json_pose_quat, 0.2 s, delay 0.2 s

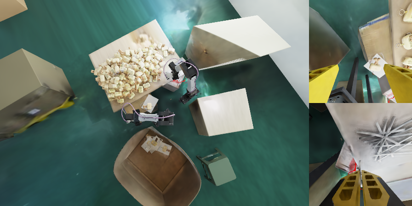R 253 -213 38, -6 2 -100, 87 -50 -6, 2. L 159 366 191, 7 14 -99, 90 -43 0, 94. Camera 56 230 1439, 8 -7 -99, -64 -77 0
{"right": {"position": [0.253, -0.213, 0.038], "rotation": [0.023, -0.865, -0.501, 0.021], "gripper": 0.002}, "left": {"position": [0.159, 0.366, 0.191], "rotation": [0.041, -0.843, -0.532, -0.066], "gripper": 0.094}}

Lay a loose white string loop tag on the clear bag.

{"right": {"position": [0.252, -0.114, 0.072], "rotation": [0.014, -0.910, -0.414, 0.014], "gripper": 0.000}}
